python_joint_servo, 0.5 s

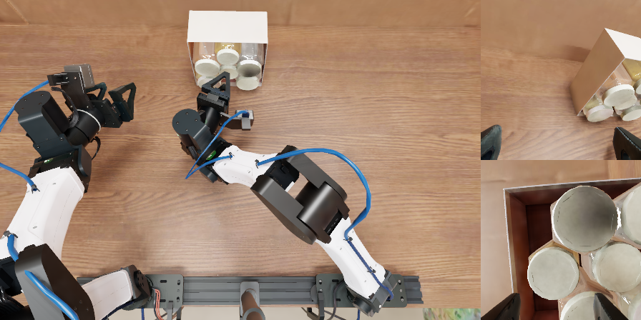R joints 50 138 85 45 69 101, 472 61 139, 94 -33 -4, -2 7 -100, 49. L joints 18 83 43 15 35 -5, 418 290 200, 89 -31 -34, -20 -92 33, 77. Camera 63 35 791, 31 -2 -95, 0 -100 2
right.servo_j([0.877, 2.411, 1.484, 0.791, 1.209, 1.761])
right.gripper.move(0.049)
left.servo_j([0.322, 1.451, 0.750, 0.265, 0.619, -0.089])
left.gripper.move(0.077)

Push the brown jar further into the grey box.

right.servo_j([0.927, 2.325, 1.378, 0.819, 1.280, 1.774])
right.gripper.move(0.070)
left.gripper.move(0.076)
